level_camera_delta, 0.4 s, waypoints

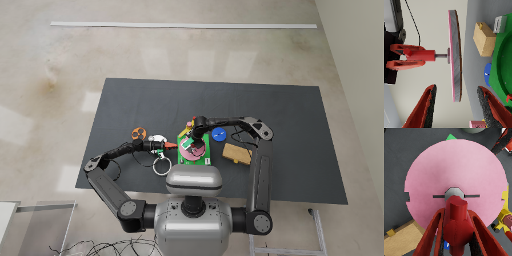R 8 973 284, -16 98 -12, -62 -1 78, 22. L -103 1041 292, 100 1 -3, -1 100 0, 45. Camera 1225, 0 93 37, 100 0 0

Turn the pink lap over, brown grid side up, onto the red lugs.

R500500500500500500479 L565499496500501500499
